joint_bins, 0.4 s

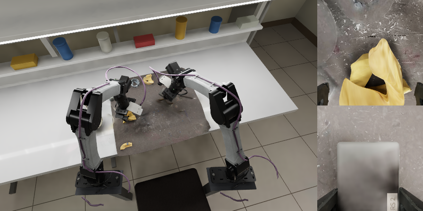R joints 29 128 102 -43 -8 -21, 438 -39 76, 24 29 -93, 78 -63 1, 55. L joints -16 117 77 -52 7 92, 340 191 36, -6 -10 -99, -95 32 2, 81. Camera -146 23 908, 52 0 -85, -3 -100 -1

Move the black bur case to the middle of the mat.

132 150 161 104 110 79 114 128 128 128 128 128 128 228
